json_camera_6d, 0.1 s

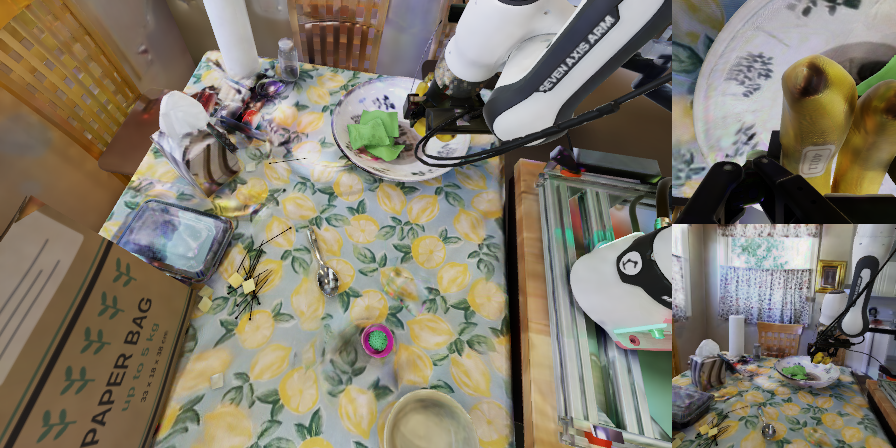R 208 -226 695, -1 15 99, -100 1 -1, 71. Camera 638, 1 -45 -89
{"arm": {"position": [0.208, -0.226, 0.695], "rotation": [0.013, 0.988, -0.155, -1.000, 0.011, -0.014], "gripper": 0.071}}

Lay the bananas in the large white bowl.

{"arm": {"position": [0.206, -0.222, 0.736], "rotation": [0.016, 0.988, -0.152, -1.000, 0.015, -0.011], "gripper": 0.072}}
